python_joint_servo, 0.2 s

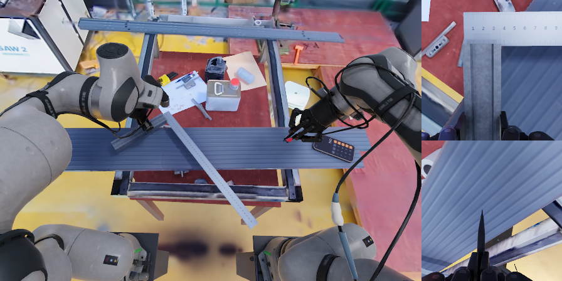R joints 23 -28 -33 -138 15 98 35, 349 -265 350, -21 51 -84, -72 -66 -22, 8. L joints -8 -21 -2 -145 -1 123 41, 407 228 277, -1 -1 -100, -79 -62 1, 37. Camera -4 17 1014, 45 -3 -89, 2 -100 5
right.servo_j([0.408, -0.487, -0.569, -2.413, 0.265, 1.710, 0.615])
right.gripper.move(0.008)
left.servo_j([-0.146, -0.369, -0.033, -2.527, -0.017, 2.150, 0.721])
left.gripper.move(0.037)

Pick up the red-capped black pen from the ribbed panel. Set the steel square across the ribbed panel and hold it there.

right.servo_j([0.331, -0.465, -0.497, -2.411, 0.299, 1.702, 1.018])
right.gripper.move(0.000)
left.servo_j([-0.176, -0.309, -0.028, -2.477, -0.008, 2.161, 0.838])
left.gripper.move(0.000)
